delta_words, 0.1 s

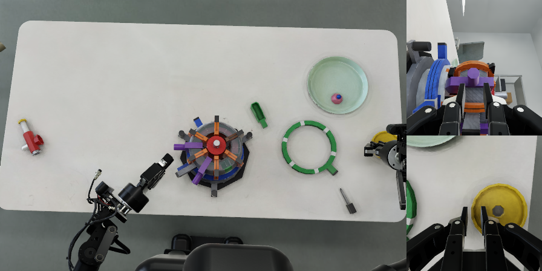R 511 1303 252, -2 93 37, 100 0 3, 21. L -97 1228 196, 66 0 75, -1 -100 1, 25. Camera 1358, 0 98 21, 100 0 0

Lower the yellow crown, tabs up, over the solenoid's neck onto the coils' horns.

R left 2 down 7 away 2 tipaway 0 close 1 L right 0 close 1
